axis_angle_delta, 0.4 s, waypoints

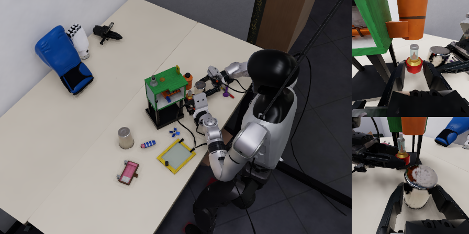R 308 -121 47, 54 79 -31, 83 -56 0, 53. L 313 -50 75, 80 -57 -15, -58 -81 -3, 35. Camera -96 729 1237, 29 -48 -83, -85 -52 0

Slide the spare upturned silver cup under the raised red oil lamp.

right position: 0.0 0.0 0.0; rotation: 0.29 0.95 -0.13 0.1; gripper: 1.2
left position: 1.9 -1.1 0.1; rotation: 0.10 0.11 0.99 5.3; gripper: 0.0
